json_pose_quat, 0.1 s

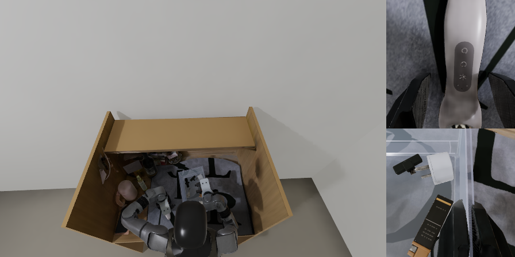R 310 -72 120, 80 3 -60, 20 -96 21, 3. L 202 176 24, -13 -6 -99, -47 88 0, 53. Camera -92 -8 1129, 64 2 -77, 3 -100 0
{"right": {"position": [0.310, -0.072, 0.120], "rotation": [0.049, 0.884, 0.136, 0.444], "gripper": 0.003}, "left": {"position": [0.202, 0.176, 0.024], "rotation": [0.070, 0.241, -0.968, 0.015], "gripper": 0.053}}

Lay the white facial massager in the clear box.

{"right": {"position": [0.336, -0.085, 0.143], "rotation": [0.100, 0.868, 0.213, 0.438], "gripper": 0.000}, "left": {"position": [0.199, 0.175, 0.021], "rotation": [0.073, 0.240, -0.968, 0.014], "gripper": 0.013}}
